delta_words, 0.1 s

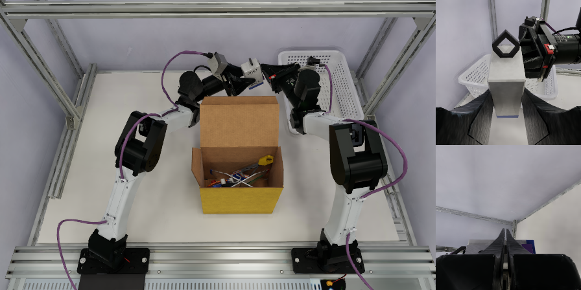R 143 712 720, -37 -2 93, 26 96 12, 0. L 95 718 689, 91 -29 30, 32 3 -95, 34. Camera 954, -1 86 51, 100 1 0

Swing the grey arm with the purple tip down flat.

R left 13 down 16 near 9 tipnear 2 ccw 3 tipright 1 L down 1 tipaway 0 close 34
